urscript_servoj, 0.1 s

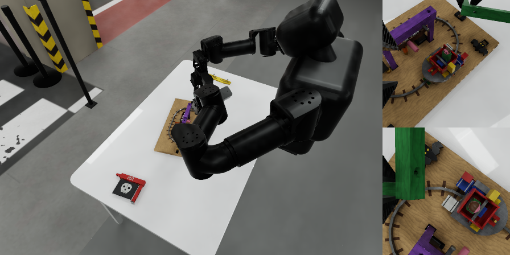R joints -60 -32 67 -69 29 -17 83, 502 -146 141, -7 4 -100, 61 79 -1, 16. L joints -81 55 -103 -135 3 47 -40, 388 52 229, 26 -37 -89, -81 42 -41, 35. Camera 49 745 1082, 31 -55 -78, -87 -50 0
servoj([-1.0451, -0.5505, 1.1675, -1.2059, 0.5110, -0.2998, 1.4479]) # right
rq_move(214) # right
servoj([-1.4141, 0.9553, -1.7915, -2.3591, 0.0605, 0.8233, -0.6915]) # left
rq_move(166) # left

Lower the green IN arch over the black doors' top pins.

servoj([-1.0311, -0.5173, 1.1213, -1.2293, 0.4344, -0.1990, 1.5410]) # right
rq_move(255) # right
servoj([-1.4301, 0.9665, -1.8117, -2.3867, 0.0017, 0.7438, -0.6745]) # left
rq_move(162) # left
